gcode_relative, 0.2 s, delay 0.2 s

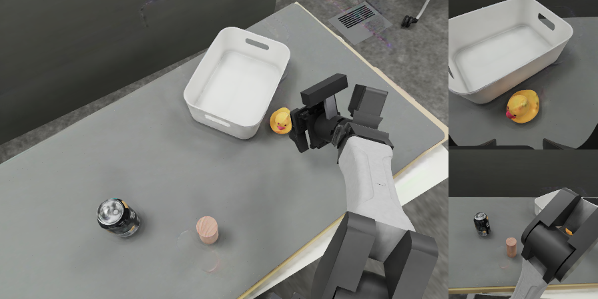R 211 -403 89, 72 -30 -63, -40 -92 -2, 61. Camera 149 -1 759, 25 -34 -91, -81 -58 -1

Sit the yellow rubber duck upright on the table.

G91 G1 X9.5 Y-3.9 Z-8.9 A0.4 B0.1 C0.2 S62.0
